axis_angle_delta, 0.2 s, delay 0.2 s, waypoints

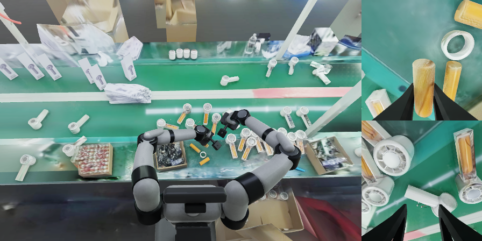R 483 -260 139, 20 -16 -97, 60 80 -1, 39. L 405 -105 57, -1 0 -100, -73 68 1, 22. Camera -100 47 1196, 51 -1 -86, -1 -100 1

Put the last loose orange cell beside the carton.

right position: 0.0 -0.1 0.0; rotation: 0.29 -0.64 -0.71 0.1; gripper: 3.9
left position: -0.1 -0.1 -2.8; rotation: -0.31 -0.65 -0.70 1.0; gripper: 0.0
